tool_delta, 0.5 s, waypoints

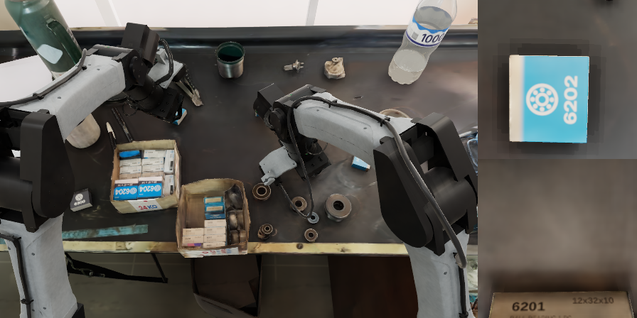R 141 692 376, 32 94 14, -43 1 90, 52. L -189 645 499, 15 94 32, 90 0 -43, 60. Camera 708, -3 87 49, 100 3 0

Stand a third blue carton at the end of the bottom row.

R500500500500500500485 L500500500500500500499
